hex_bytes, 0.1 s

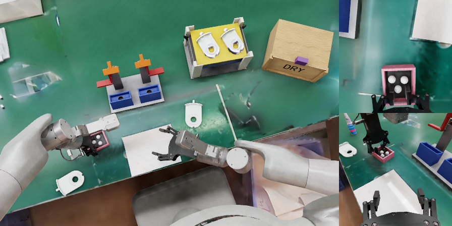R -28 953 135, -88 40 26, 29 0 96, 70. L -259 1019 141, 16 98 7, 44 -1 -90, 20. Camera 1036, 0 97 23, 100 0 0

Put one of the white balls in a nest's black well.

8008008008008008000007FC7FB804800800800B4D
